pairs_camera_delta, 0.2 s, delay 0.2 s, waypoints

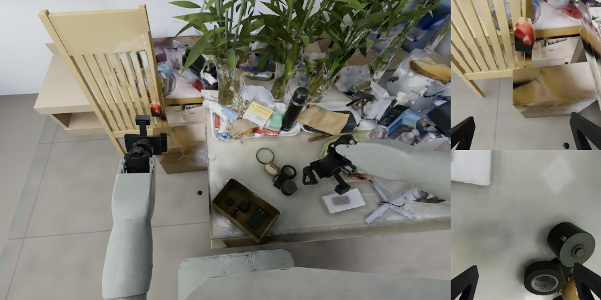R 339 109 858, -20 56 80, -89 24 -39, 87. L -280 -49 819, -16 -41 90, 99 -1 17, 89. Base. Head -6 63. Camera 1324, 1 -45 -90

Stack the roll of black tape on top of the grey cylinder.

R: position x=-45 y=-21 z=+25 rotation rx=-1.1 ry=-3.9 rz=-2.1 grip=+1 | L: position x=+0 y=-1 z=+0 rotation rx=+0.1 ry=-0.1 rz=+0.0 | base forward=+0 left=+0 turn_left=+0.0
